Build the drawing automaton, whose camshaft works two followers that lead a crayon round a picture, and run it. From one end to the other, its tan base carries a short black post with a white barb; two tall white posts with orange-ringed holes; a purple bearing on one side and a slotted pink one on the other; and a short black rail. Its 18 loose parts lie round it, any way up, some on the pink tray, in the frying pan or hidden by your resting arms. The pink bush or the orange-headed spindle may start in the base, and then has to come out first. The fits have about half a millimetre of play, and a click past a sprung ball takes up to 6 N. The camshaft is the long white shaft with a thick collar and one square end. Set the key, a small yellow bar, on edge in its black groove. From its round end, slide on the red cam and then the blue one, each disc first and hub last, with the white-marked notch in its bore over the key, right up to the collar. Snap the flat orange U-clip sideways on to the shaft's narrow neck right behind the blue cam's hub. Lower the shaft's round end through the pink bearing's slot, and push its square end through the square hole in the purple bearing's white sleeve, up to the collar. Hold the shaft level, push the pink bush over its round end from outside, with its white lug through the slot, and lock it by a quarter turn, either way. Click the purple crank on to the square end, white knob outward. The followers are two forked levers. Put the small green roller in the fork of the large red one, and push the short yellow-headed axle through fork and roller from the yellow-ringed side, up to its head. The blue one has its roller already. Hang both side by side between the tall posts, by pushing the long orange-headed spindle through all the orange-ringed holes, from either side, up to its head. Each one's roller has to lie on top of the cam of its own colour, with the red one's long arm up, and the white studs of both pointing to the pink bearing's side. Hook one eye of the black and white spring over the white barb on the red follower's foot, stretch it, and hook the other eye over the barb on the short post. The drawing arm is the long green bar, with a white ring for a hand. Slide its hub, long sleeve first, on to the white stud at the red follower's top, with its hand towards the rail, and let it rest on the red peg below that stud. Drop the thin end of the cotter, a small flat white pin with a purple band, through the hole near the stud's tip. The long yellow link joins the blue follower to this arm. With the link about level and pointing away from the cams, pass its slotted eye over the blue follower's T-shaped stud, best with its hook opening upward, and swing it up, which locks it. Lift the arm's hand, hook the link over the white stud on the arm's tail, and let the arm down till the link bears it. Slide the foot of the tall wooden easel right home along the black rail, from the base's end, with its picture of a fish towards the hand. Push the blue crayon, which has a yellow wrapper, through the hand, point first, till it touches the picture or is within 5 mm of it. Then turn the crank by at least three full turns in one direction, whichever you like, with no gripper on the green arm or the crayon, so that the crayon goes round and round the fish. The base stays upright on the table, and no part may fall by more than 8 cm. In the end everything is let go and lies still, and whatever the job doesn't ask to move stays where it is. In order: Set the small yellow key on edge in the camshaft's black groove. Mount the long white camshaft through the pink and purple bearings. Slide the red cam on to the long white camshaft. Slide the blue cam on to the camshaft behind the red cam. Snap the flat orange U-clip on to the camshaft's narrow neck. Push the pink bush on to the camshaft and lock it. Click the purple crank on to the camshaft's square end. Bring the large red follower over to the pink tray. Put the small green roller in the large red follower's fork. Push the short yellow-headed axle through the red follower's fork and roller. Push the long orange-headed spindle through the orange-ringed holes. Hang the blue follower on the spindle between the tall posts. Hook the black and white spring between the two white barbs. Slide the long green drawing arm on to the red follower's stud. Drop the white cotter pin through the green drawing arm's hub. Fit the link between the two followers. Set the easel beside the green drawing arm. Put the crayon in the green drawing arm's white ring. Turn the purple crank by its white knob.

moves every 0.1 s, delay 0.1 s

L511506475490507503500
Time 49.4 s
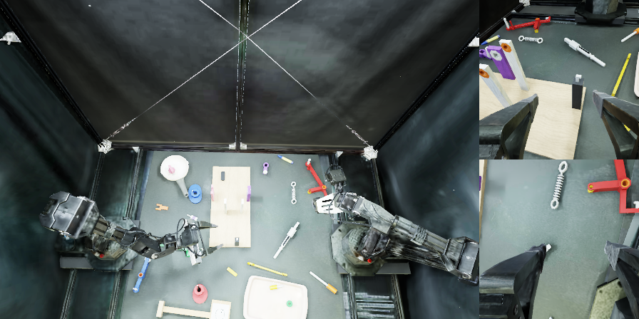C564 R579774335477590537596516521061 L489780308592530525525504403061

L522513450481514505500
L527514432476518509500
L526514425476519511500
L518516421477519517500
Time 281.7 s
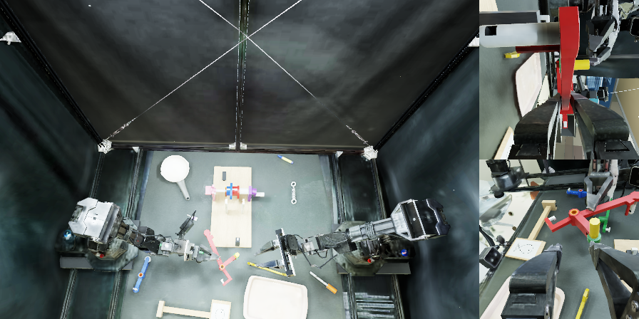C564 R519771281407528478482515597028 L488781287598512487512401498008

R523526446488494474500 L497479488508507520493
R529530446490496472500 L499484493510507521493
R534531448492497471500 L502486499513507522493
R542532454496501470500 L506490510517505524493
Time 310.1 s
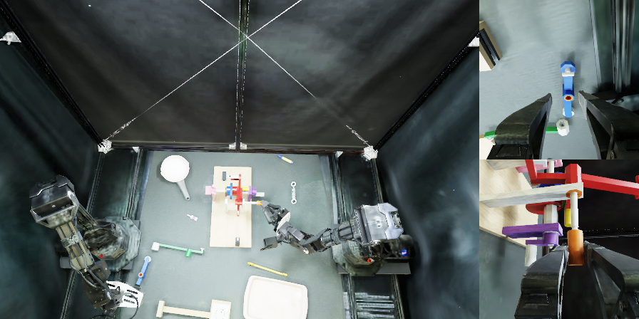C564 R525781337430512570499401516015 L413798266506599515404502527029

L499503504
L499502502
hold
hold
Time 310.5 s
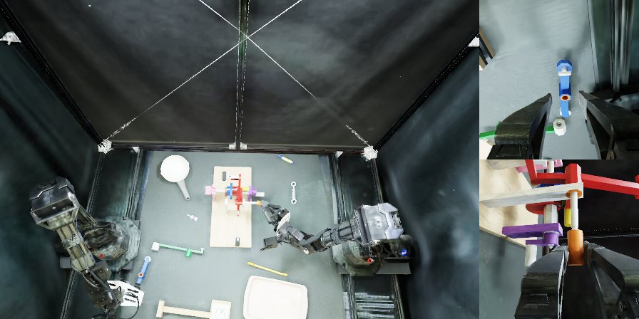C564 R525781337430512570499401516015 L412799267505598517404500527029

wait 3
L501510502
L501521505501499501500
L502525505
L501525505
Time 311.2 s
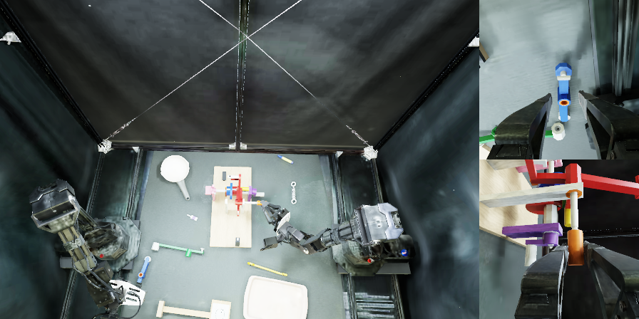C564 R525781337430512570499401516015 L412804268504598518403499526029

L501520503
L502516503
L501511502
L501507501
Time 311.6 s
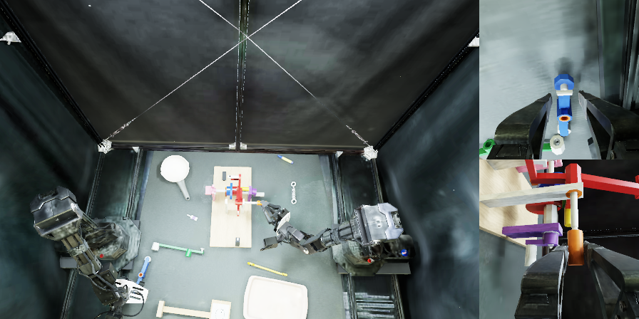C564 R525781337430512570499401516015 L412810270503598518403498525029

L501504501
L501502500
hold
hold
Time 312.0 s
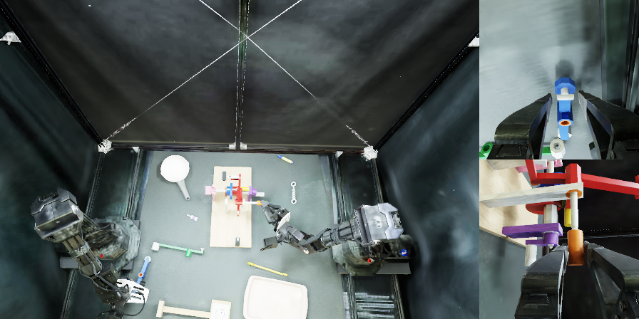C564 R525781337430512570499401516015 L413812270503598518403498525029

hold
hold
L500500500500500500470
L500500500500500500470
L500488499500500500484
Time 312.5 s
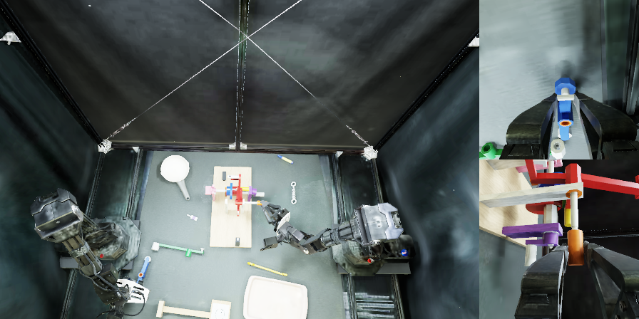C564 R525781337430512570499401516015 L413812270503598518403499525015

L500476499500500500488
L501467498499500500488
L502464496498500500488
L502475495
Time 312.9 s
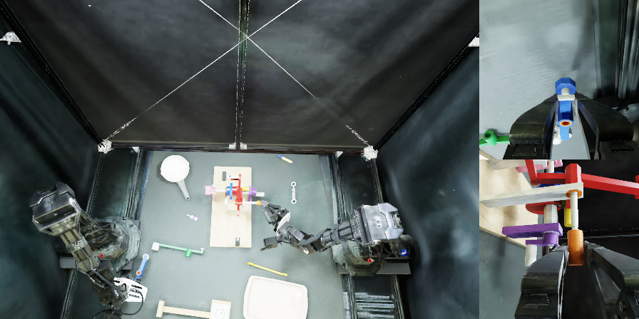C564 R525781337430512570499401516015 L412805271503598520403498524013

L501487495
L502494495
L502495495
L502495494
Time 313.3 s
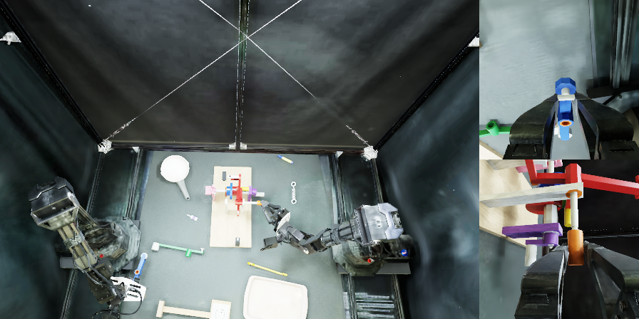C564 R525781337430512570499401516015 L412801271502598520403498524013

L502496494
L502497496
L501498498
L501499498
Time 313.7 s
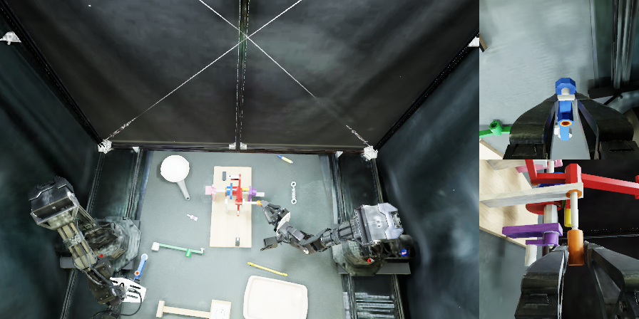C564 R525781337430512570499401516015 L413800270503598518403498524013

hold
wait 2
L504483495498500499490
L508466490496500499490
L518470483490500497490
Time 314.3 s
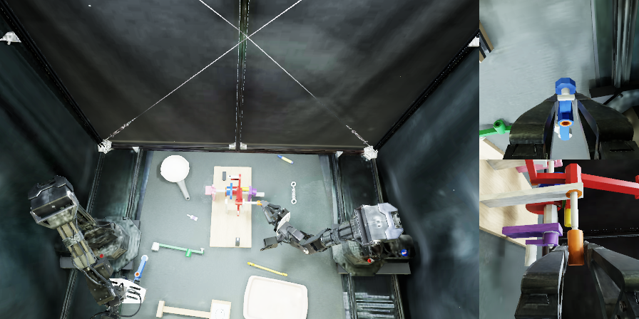C564 R525781337430512570499401516015 L414797268504599517403499525013

L527483477486499496490
L541500472481498492490
L552510470478498489490
L561513476478497485490
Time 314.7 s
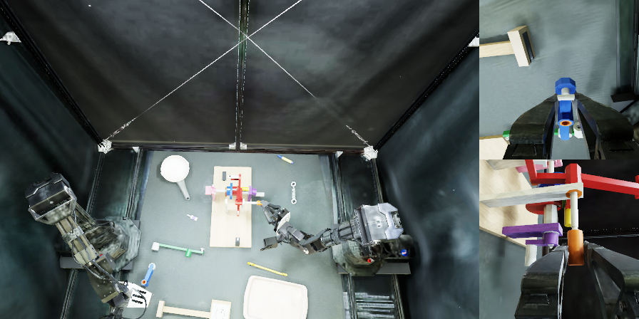C564 R525781337430512570499401516015 L424792260510599498404510525013

L565513483479496483490
L566509493482495480490
L567505501484494479490
L566499512487493477490
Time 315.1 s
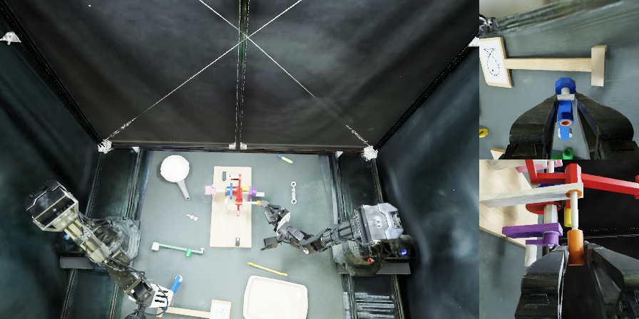C564 R525781337430512570499401516015 L448794253532591474408537516013

L566495520489492476490
L562492530492491475490
L557489537493492475490
L534494526497493484490
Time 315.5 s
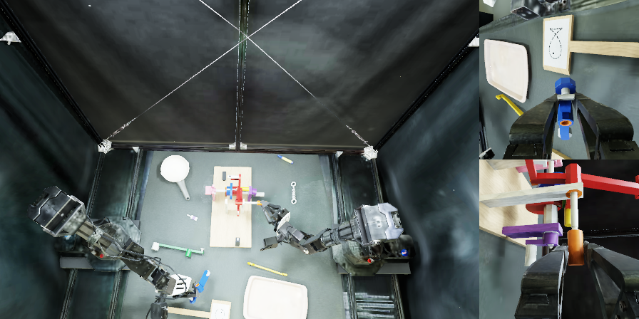C564 R525781337430512570499401516015 L472791259560573466423564502013

L530491531500490483490
L533488539500487481490
L536484556500483478490
L534481565502482476490
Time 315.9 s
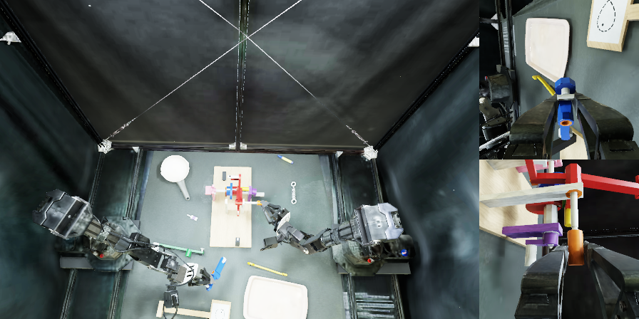C564 R525781337430512570499401516015 L485785270579555472442581496013

L525479566506483476490
L519478566508483476490
L510478568509482478490
L505476571511482478490
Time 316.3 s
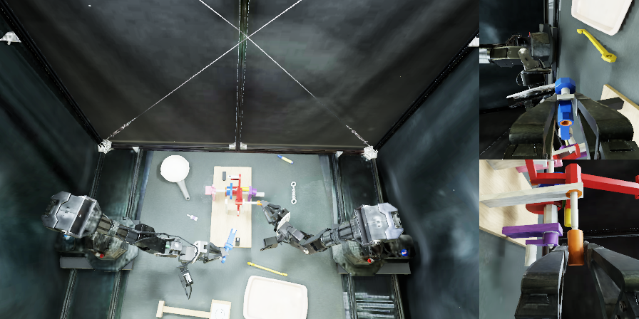C564 R525781337430512570499401516015 L496776293595529493470595494013

L497479568512482481490
L493481566513481482490
L502499551510486487490
L512516539507490491490
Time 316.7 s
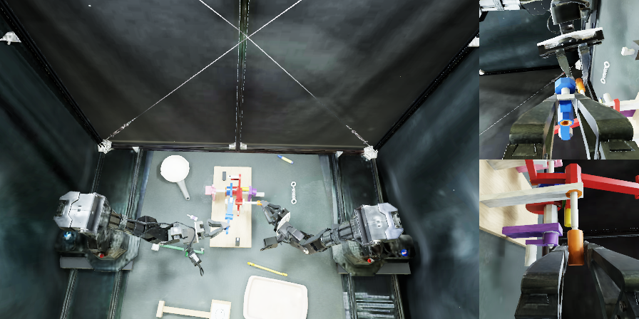C564 R525781337430512570499401516015 L497768316599505516494600506013

L512515520503495495490
L505507508501498497490
hold
hold
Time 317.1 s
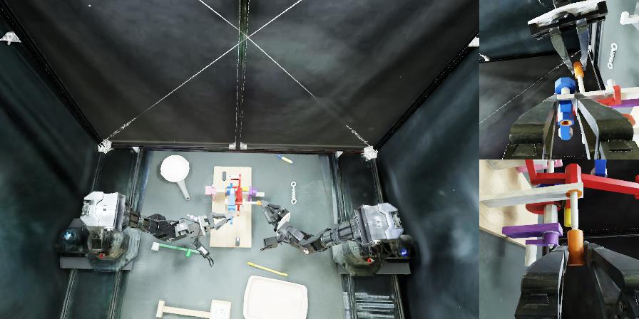C564 R525781337430512570499401516015 L501773323597499523499599510013

hold
hold
hold
hold
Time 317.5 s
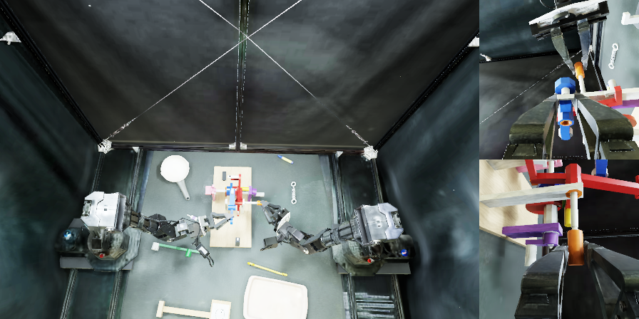C564 R525781337430512570499401516015 L501772323597498523500599511013

hold
hold
hold
hold
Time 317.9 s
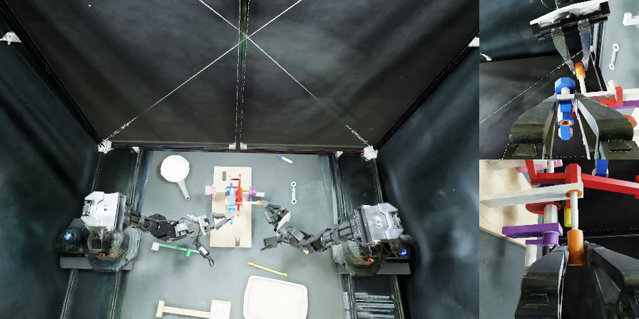C564 R525781337430512570499401516015 L501772323597497523500600510013

L500504504
L500507508
L500508509
L500508508
L500506505
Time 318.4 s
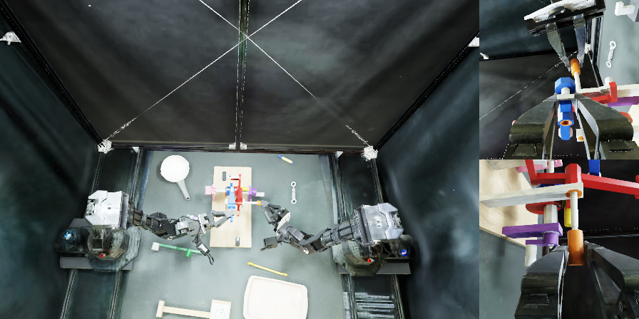C564 R525781337430512570499401516015 L500775326597498523500600510013

L501503503
hold
hold
L501498500
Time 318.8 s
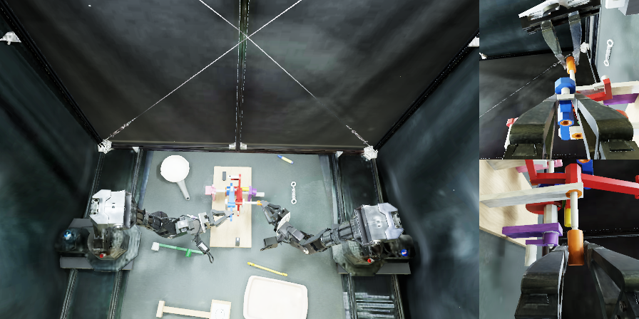C564 R525781337430512570499401516015 L500776327597498523499600510013

L501498499
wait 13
L499500501
L497501500
L497502501
L496503500
L497504500
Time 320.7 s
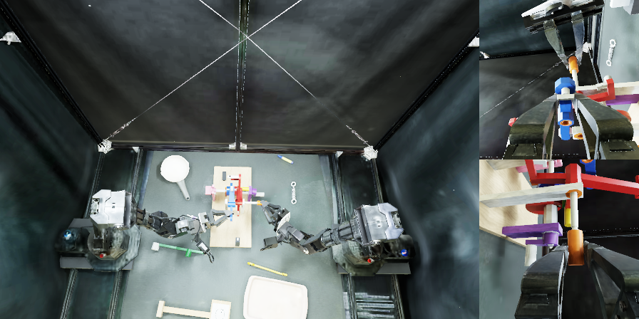C564 R525781337430512570499401516015 L500775327597497523501600510013

L498504501
L498506503
L498507503
L498506505
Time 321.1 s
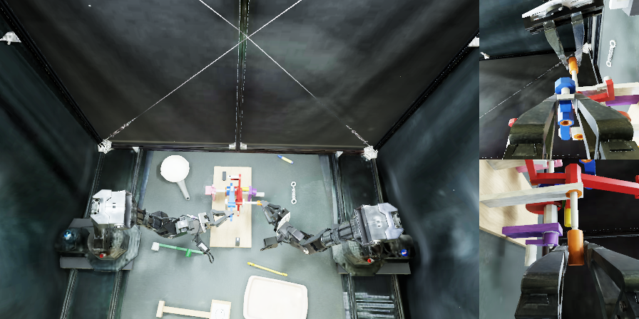C564 R525781337430512570499401516015 L500776327597497523501600510013

L497506507
L498505505
L498504504
L498504504
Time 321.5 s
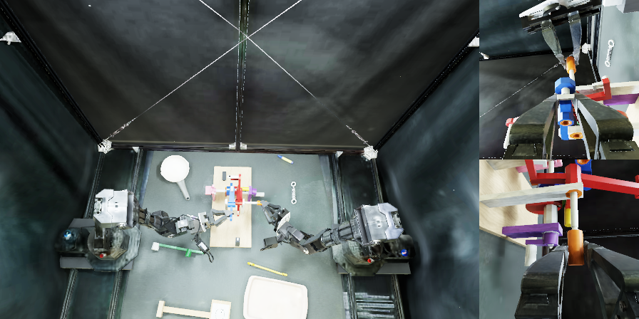C564 R525781337430512570499401516015 L500777327597497522501599510013

L498504505
L498503504
L498503504
L498503504
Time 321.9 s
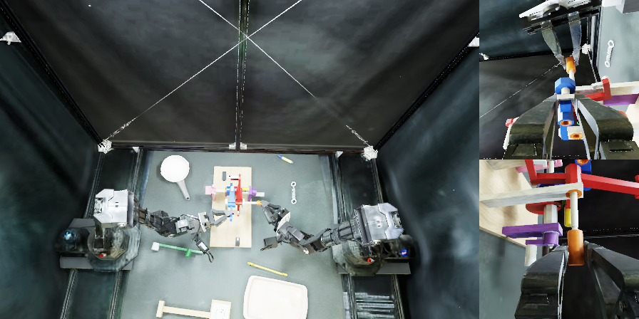C564 R525781337430512570499401516015 L500777327598497522501599510013

L498504503
L498503503
L498503503
L499503502
L499502503
L499502504
L499501503
L499501503
L499502503
L499501502
L499502502
L499501502
L499502503
L499502502
L499501502
L499502503
L499501503
L499501503
L499502502
L499502503
L499500503
L499502502
L499500499
L498498497
L497497498
L496498498
L498496498
L498496498
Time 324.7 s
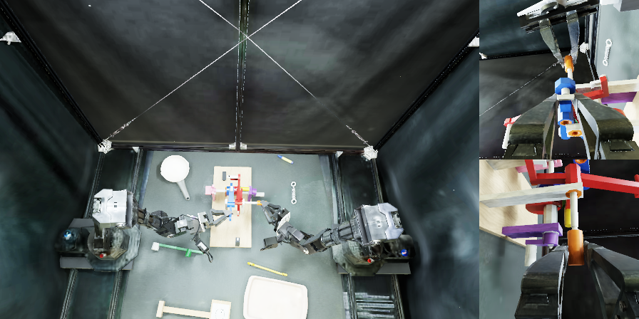C564 R525781337430512570499401516015 L500777327597498523499600509013

L500494496
L499494496
L499495496
L499494496
L499494497
L499495496
L499495496
L499495496
L500494496
L500494496
L499495496
L500494496
L500495496
L500494497
L500494496
L501494496
L501497498501499499490
L502499500501497499490
L503498500501496499490
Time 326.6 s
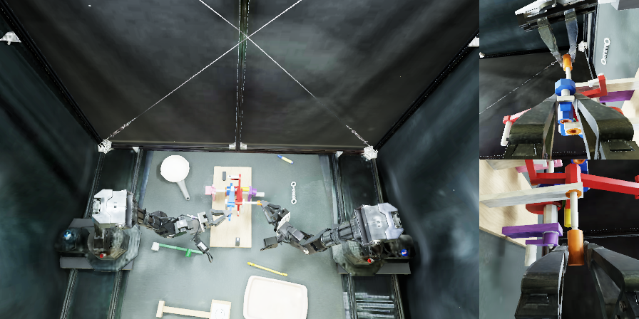C564 R525781337430512570499401516015 L499778328597499524499600509013

L504498501501495499490
L504500503501496499490
L503502504
L503502504
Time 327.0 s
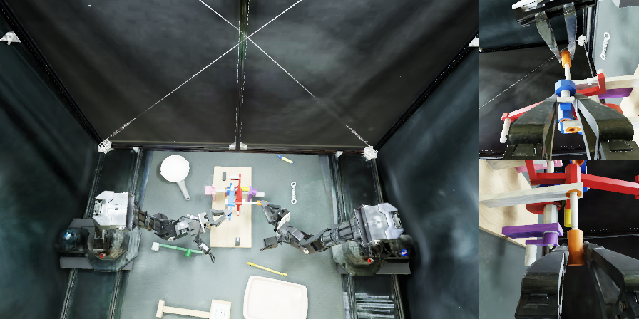C564 R525781337430512570499401516015 L499778328596499529498600509013

L503503505
L503503506
L503504506
L502502505
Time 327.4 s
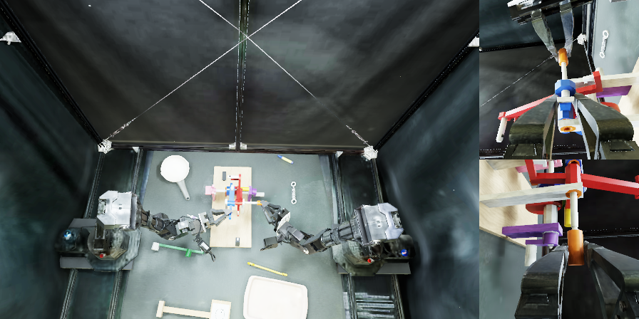C564 R525781337430512570499401516015 L499779329596499529499600510013

L503501504
L503501503
L503501504
L502501503
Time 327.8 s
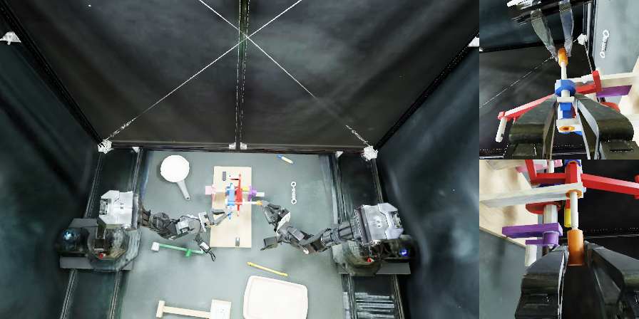C564 R525781337430512570499401516015 L499780330596498529499599510013

L503500504
L503499502
L502498500
L502497495
L501497495
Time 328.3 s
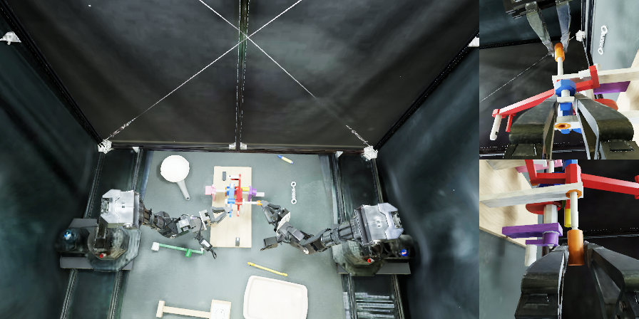C564 R525781337430512570499401516015 L500781332595499530498600509013

L501497495
L502497495
L501497495
L501497495
L501497494
L501496494
L502496493501500499490
L502495493
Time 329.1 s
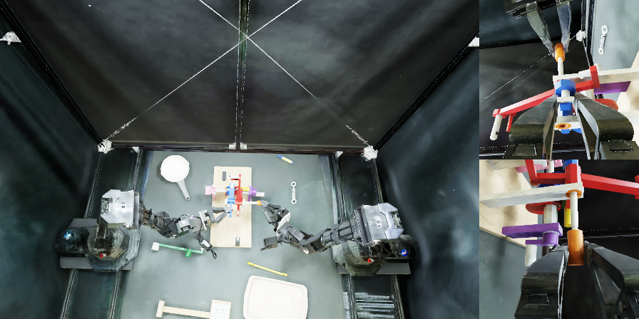C564 R525781337430512570499401516015 L500781332595499531498600509013

L502495493
L502496494
L502495496
L502495496
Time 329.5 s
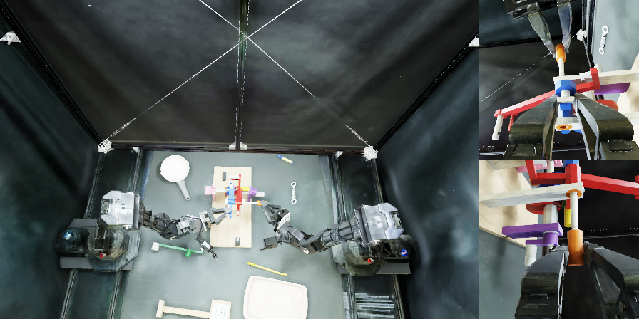C564 R525781337430512570499401516015 L500780331595498531499600509013

L501496496
L501496496
L501497496
L501497498
L501498498
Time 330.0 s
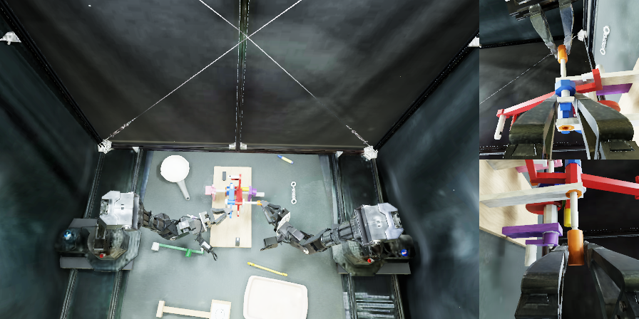C564 R525781337430512570499401516015 L500780331595498531499599510013

L501499498
L501499498
hold
hold
hold
hold
L501499498
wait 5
L500501500
L500502501500499500490
L500503501
L500502502501498499490
R500501501 L500503502
R498501500 L500504503
R497500501500501500490 L500506503
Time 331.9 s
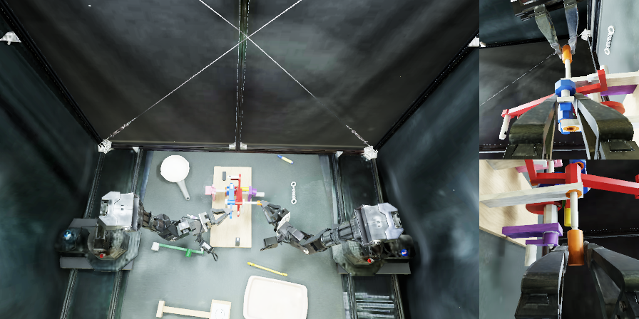C564 R525781337430512570499401516015 L500778330595495532501599511013

R497501502 L500507503
R495501502 L500506503
R493500501 L499506504
R491500501 L500506503
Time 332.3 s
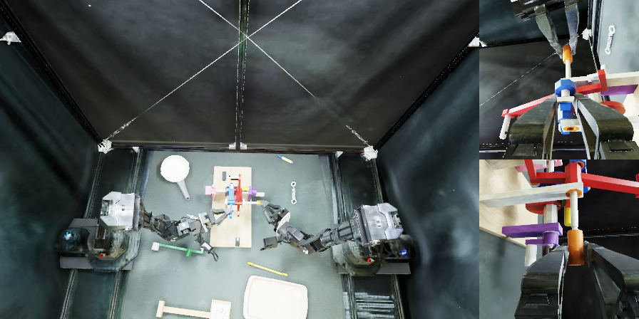C564 R525781338431512571499401516015 L500778330595495532502599512013

R490499501 L500506503
R489500500 L500506503
R489501500 L500506503
R490499500 L500506503
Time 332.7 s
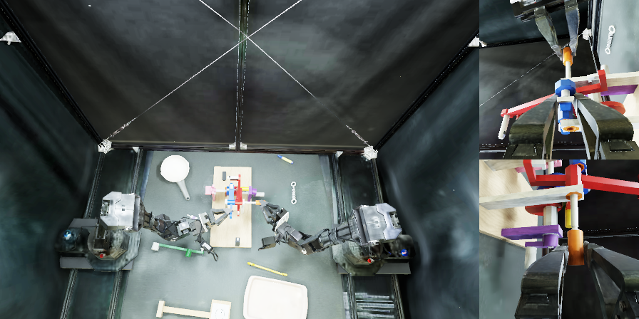C564 R524781338431512571499401516015 L500778330595495532502599512013

R493500501 L500505503
R493500500 L500506503
R493499500 L500506503
R493500500 L499505503
R493500500 L500506503
R493500500 L499506503
R493499500 L499506503
R493500500 L500506503
R493500500 L499506503
R493500500 L499506503
R493499500 L500505503
R493500500 L500506503
R498500500 L500506503
R503500500 L500506503
R503500499 L500506503
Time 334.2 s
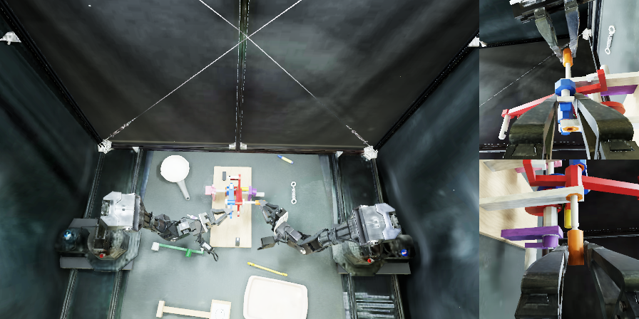C564 R524781338431512572499401516015 L500778330595495532502599512013

L499506503
R502500500 L499506503
L499505503
L499504503
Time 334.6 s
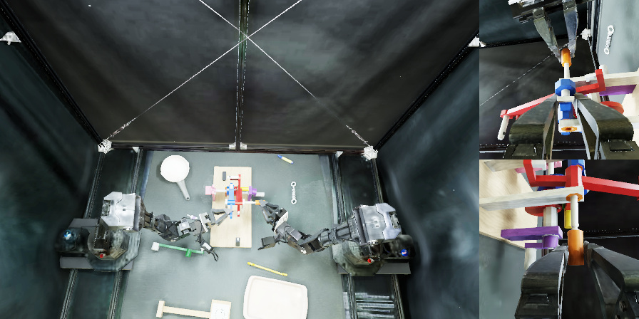C564 R524781338431512571499401516015 L500779330595495532501599512013

L499503503
L499502502
hold
L499499502
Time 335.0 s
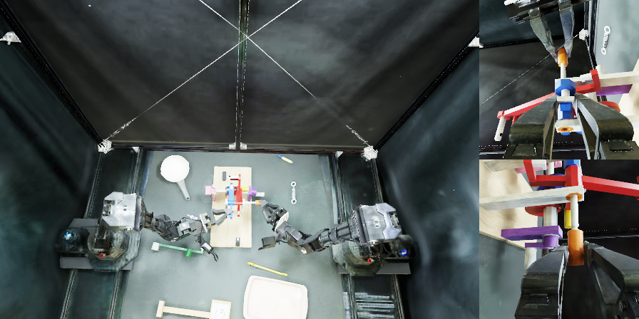C564 R524781338431512571499401516015 L500780330595497532500599511013

L499499502
L499499502
L499499502
L500498501
L500498501
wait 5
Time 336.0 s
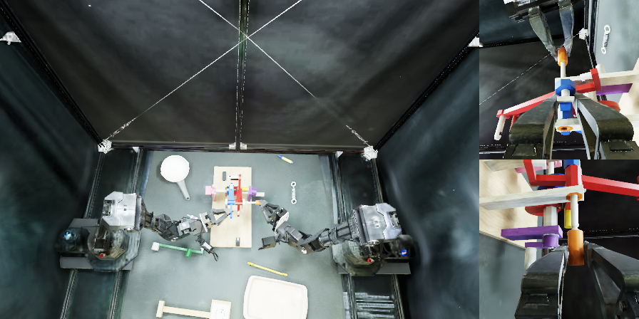C564 R524781338431512571499401516015 L500780331595497532500599511013

hold
hold
L500499500
L500498500
L500497500
L500498500
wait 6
R499499499
R498498497
R497499498
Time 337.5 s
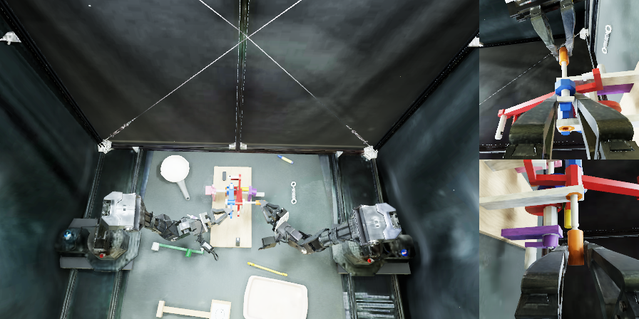C564 R524781338431512571499401516015 L500780331595496532500599511013

R495499498
R493498498
R492499499
R491499499
